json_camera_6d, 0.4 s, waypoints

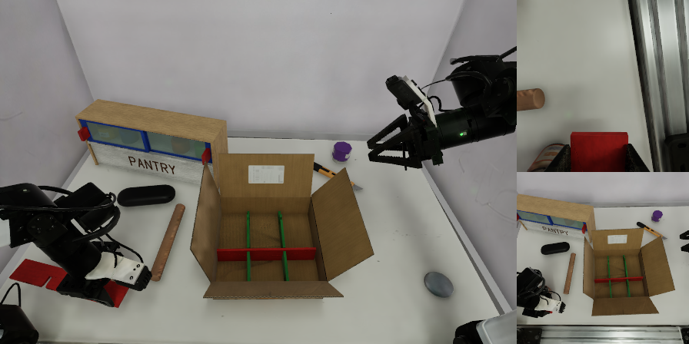R 203 -40 551, -89 24 39, -25 44 -86, 50. L -277 231 613, 27 75 60, -22 66 -72, 43. Camera 678, 2 -74 -67
{"right": {"position": [0.203, -0.040, 0.551], "rotation": [0.377, 0.866, 0.329, -0.255, 0.439, -0.862], "gripper": 0.050}, "left": {"position": [-0.277, 0.231, 0.613], "rotation": [0.938, -0.064, -0.341, -0.218, 0.656, -0.723], "gripper": 0.043}}

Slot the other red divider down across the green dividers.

{"right": {"position": [0.117, -0.073, 0.571], "rotation": [0.445, 0.889, 0.108, -0.219, 0.225, -0.949], "gripper": 0.050}, "left": {"position": [-0.234, 0.130, 0.602], "rotation": [0.906, 0.108, -0.409, -0.304, 0.839, -0.452], "gripper": 0.033}}
